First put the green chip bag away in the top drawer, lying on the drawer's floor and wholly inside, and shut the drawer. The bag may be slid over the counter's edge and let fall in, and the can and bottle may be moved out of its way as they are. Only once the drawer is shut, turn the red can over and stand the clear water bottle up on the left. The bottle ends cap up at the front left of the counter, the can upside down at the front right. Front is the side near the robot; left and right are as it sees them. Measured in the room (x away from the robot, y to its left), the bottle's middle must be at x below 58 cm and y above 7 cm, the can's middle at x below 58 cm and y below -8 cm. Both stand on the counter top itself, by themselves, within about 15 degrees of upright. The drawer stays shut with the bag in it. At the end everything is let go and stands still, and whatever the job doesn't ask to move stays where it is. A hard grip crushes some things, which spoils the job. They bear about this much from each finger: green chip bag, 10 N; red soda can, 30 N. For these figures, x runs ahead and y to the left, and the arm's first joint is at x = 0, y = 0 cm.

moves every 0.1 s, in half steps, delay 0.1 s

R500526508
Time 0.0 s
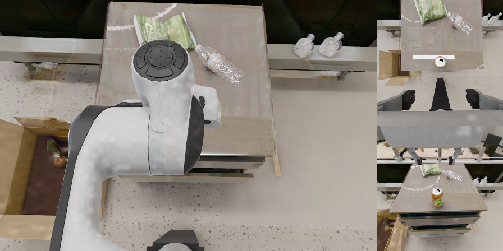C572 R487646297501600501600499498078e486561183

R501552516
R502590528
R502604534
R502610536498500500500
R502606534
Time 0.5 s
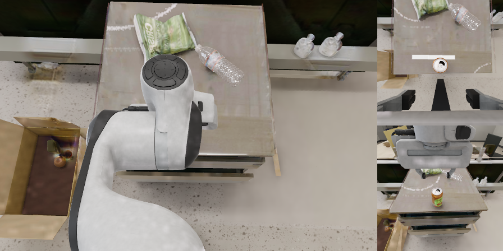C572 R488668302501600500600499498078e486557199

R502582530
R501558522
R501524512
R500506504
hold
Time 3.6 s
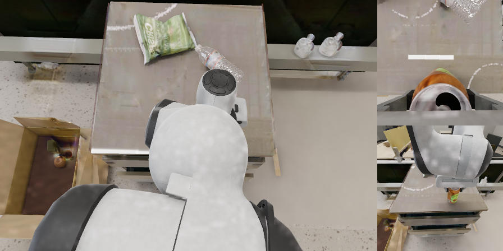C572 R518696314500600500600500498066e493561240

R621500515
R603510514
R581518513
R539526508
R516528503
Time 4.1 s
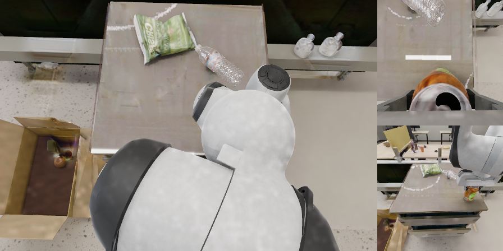C572 R542699316500600499600500498066e500565247

R498516500
R498504502
hold
hold
R500498500500500500514
R500498500500500500512
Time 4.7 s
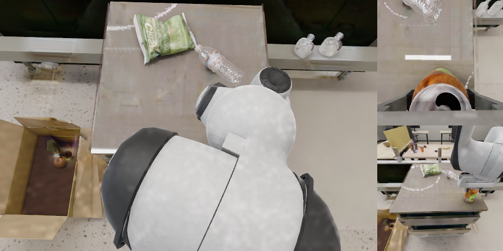C572 R542702317500600499600500498069e501566250

R500498500500500500508
hold
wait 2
R499476478
R499452458
R488460427501498512495
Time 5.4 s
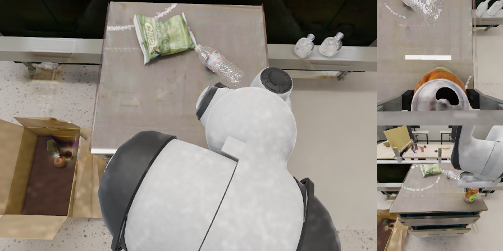C572 R542697313500600499600500498078e501565246

R477490411501498524495
R468538410506496538489
R465556418509494544492
R458558432517496545483
R458554440522498539493
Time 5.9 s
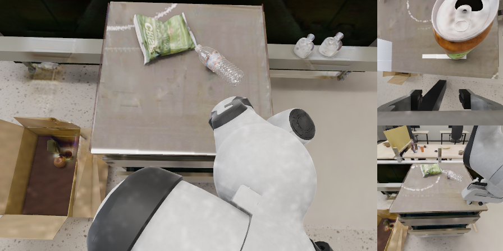C572 R533704290467594504594533503056e502561238

R457544453534502530479
R458538461538506524492
R468532476541510514478
R479528481542512505492
R491526489544516493483
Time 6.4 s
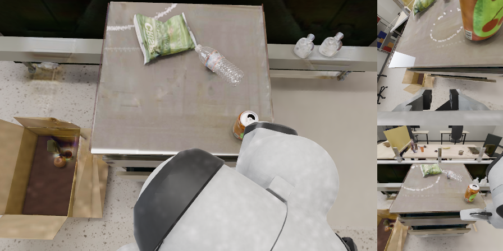C572 R524713281452580537587547512012e510564241

R495524488543518487500
R509528489537520476491
R519528489534522468500
R535534488528524458493
R541538485523526453500
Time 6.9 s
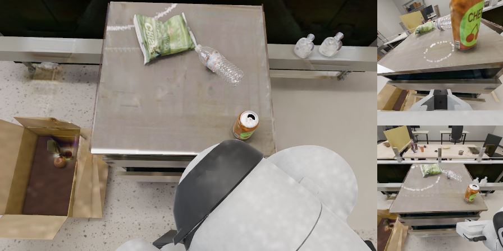C572 R528719279480569569598520508000e518570245

R532552498516520463500
R519562513513512475500
R510568525505504490500
R504564528
R495534520
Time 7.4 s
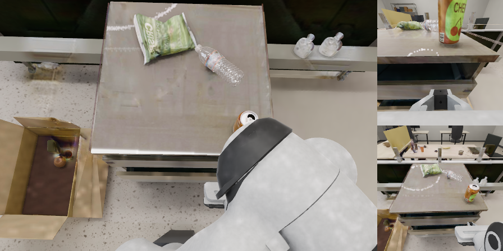C572 R534733282502564577600499498000e528581253

R498510508
R500498496
R498500494
R496502496
R496502498
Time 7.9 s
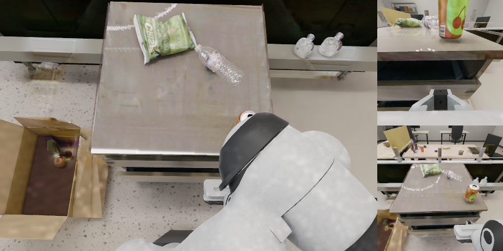C572 R534734283502564576600499498000e530585257

hold
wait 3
R501518522
R501536546
R500556570
R501564576
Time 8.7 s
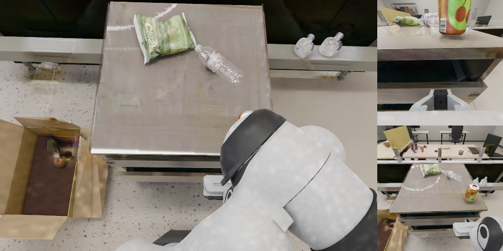C572 R533740291501564577600500498000e530590261

R504560574
R504558570
R501546556
R501538544
R503518514
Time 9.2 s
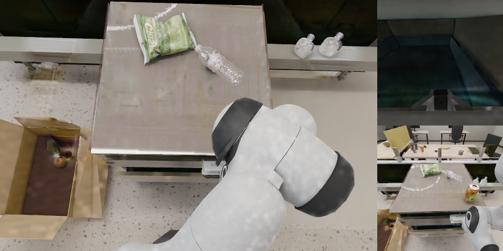C572 R533754307501564576600500498000e530603271

R504506492
R501498478
R501498476
R500500468494500500500
R500500464488500501500
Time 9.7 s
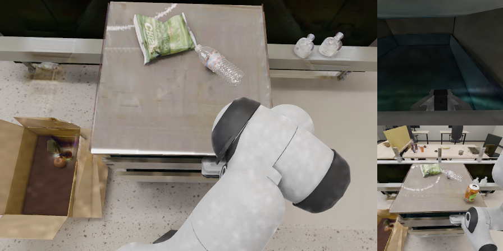C572 R534755304501565576600500498000e530604272

R501502454482500499500
R501502450480500499500e496484494
R500502440474500500500e494484496
R500504434470502500500
R500504426468502500500
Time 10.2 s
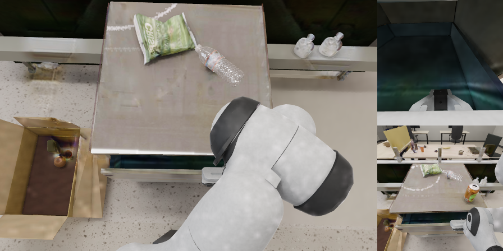C572 R533756291501579561600500499000e529601271

R499504424468500500500
R499502422470500500500
R499502424472500500500e475496514
R499500424474500500500e475500516
R499500424474500500500
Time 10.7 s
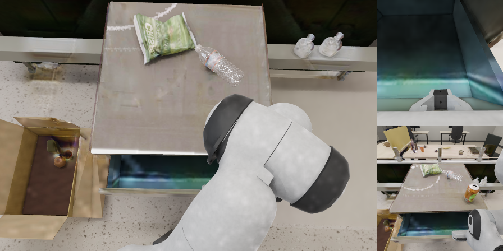C572 R533757272501593538600500499000e526600272

R499502424476500501500
R499504422478500501500
R501504418476500499500e483514517
R501504422476500499500e477518523
R500502436480500499500
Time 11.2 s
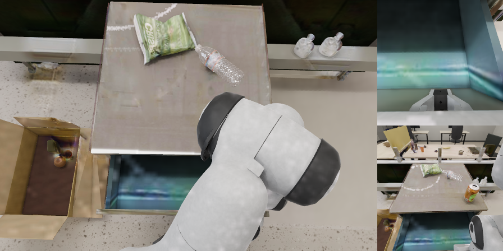C572 R533757252500599517600500499000e524602275

R499502448484500499500
R502500460490500499500
R502500464492500498500
R503498480
R502498494e488502507
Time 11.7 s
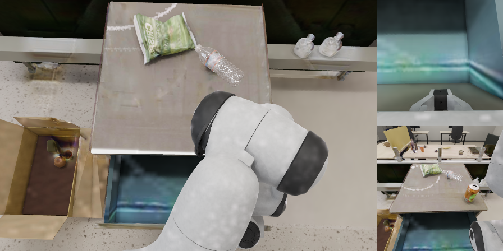C572 R532758243500600508600500499000e522605278

R502498500e486502507
hold
hold
hold
hold
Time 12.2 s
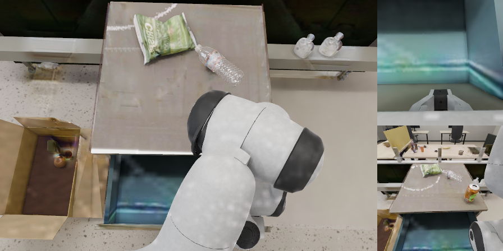C572 R533757243500600508600500498000e521604278

hold
hold
R500470504504500500500
R503440510506500502500
R488402533510500507514
R475388552511500511506
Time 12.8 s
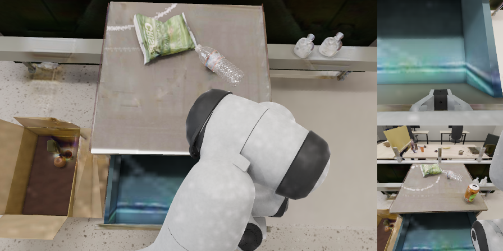C572 R532747246499599512600502499001e518594272

R458396569509498517506e461384416
R450406573505496522500e453404419
R448422569503494522507
R460428561503496518500
R465432552505498516505
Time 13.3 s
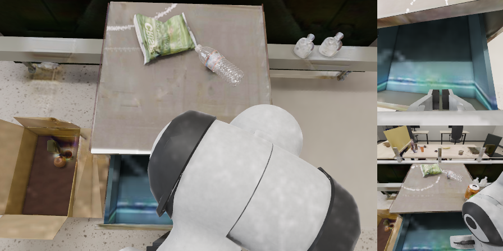C572 R520724264482597519598518502004e508570252

R465434554503498516505
R458430569503498516506
R455426579503498514500
R453428591503500510506
R454432597502500508505
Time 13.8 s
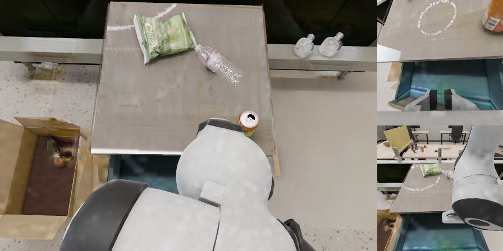C572 R509707283468592522595531505012e495560236

R456442607500502504506
R461448611
R463458614496506494506
R463466616495508490505
R467478622495508486505
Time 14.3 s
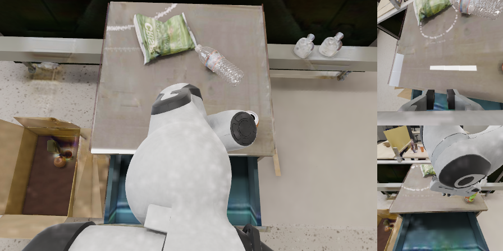C572 R498694312470593521595531501020e489559235

R469484622493508486500
R473488622493508484500
R473490620495510484500
R471496624497512484505
R470500626497512486505
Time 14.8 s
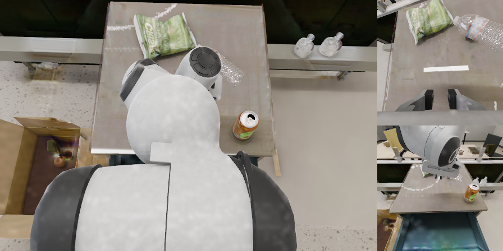C572 R488691343483597518598518492023e489566250

R470508630499512486505
R470510630499512486500
R470518628501512488500
R470522630503512488500
R472530628505514490500
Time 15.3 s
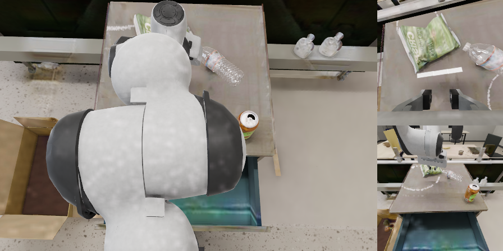C572 R479695375496598520598508481027e482581270

R471534624505514490500
R471530616505512490500
R475526612505512490500e479598555
R480520591506510494500e491586543
R487516575504508496500
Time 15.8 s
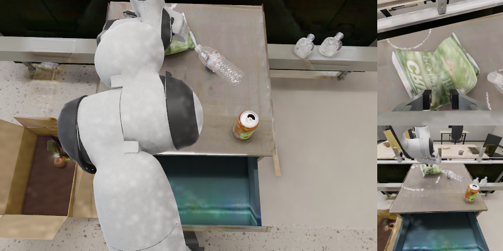C572 R471705403507597524596500471027e473601284

R496504538
R497494516
R502492502
R502494502
R500494502
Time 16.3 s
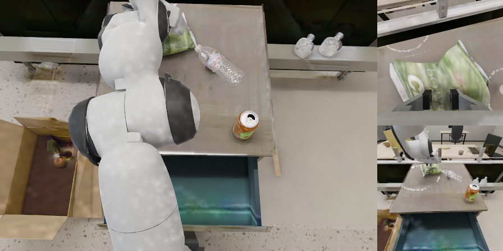C572 R471706407509597524595499469027e473609288

R500494502
R500496502
hold
hold
hold
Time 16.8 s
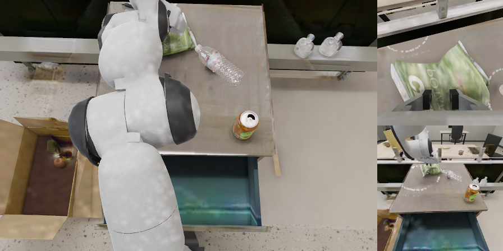C572 R471705407508597524595500469027e473609288

hold
R500514500
R500528500
R500530500
R498518500
R491502487498488500500
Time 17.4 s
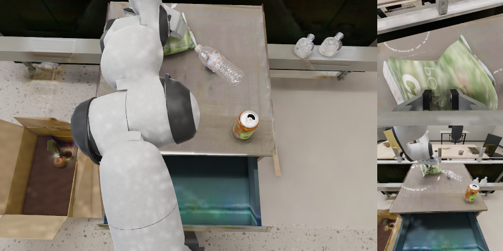C572 R471710407508597524595500469027e473610288

R484502473496476500500
R479502451494458502500
R476502437494444500500
R478500427492440500500
R481502425492440500500
